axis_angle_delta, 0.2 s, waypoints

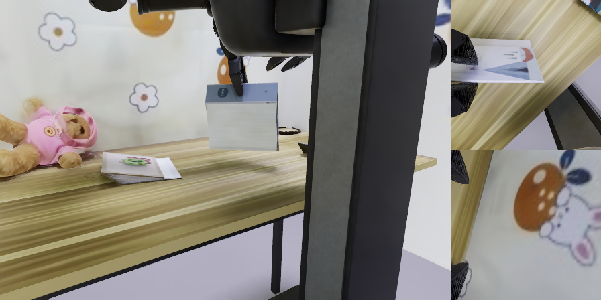R 381 -323 226, 78 25 -57, 29 -96 -3, 92. L 168 -35 178, -47 18 -87, -54 72 44, 21. Camera -481 440 240, 81 -53 -24, -55 -83 0

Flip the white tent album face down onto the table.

left position: -1.9 -0.5 -0.4; rotation: 0.57 0.38 0.73 10.9; gripper: 0.0
